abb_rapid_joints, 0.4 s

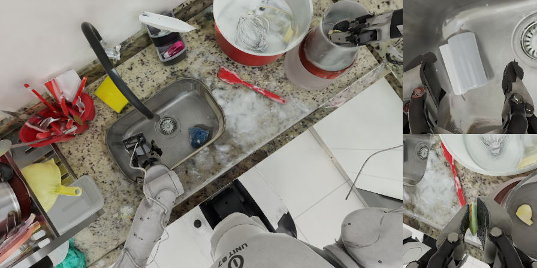R joints -41 13 56 -84 34 -24 71, 396 -512 428, 52 43 -74, 27 -90 -34, 7. L joints 53 -66 -31 -100 78 47 -70, 478 119 140, 68 11 -72, -11 -96 -25, 71. Camera 355 -72 937, 5 -3 -100, -56 -83 0
T_ROB_R: MoveAbsJ [-40.7,13.3,55.7,-83.9,34.3,-24.4,71.4], vmax, fine, tool0;
T_ROB_R: g_MoveTo 6.8;
T_ROB_L: MoveAbsJ [52.9,-66.3,-31.1,-100.4,78.1,47.3,-70.1], vmax, fine, tool0;
T_ROB_L: g_MoveTo 70.6;

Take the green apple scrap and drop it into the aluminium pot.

T_ROB_R: MoveAbsJ [-41.1,13.1,53.3,-77.6,30.1,-31.2,69.0], vmax, fine, tool0;
T_ROB_R: g_MoveTo 0.0;
T_ROB_L: MoveAbsJ [53.6,-72.2,-35.2,-92.4,81.3,49.4,-74.2], vmax, fine, tool0;
T_ROB_L: g_MoveTo 72.2;
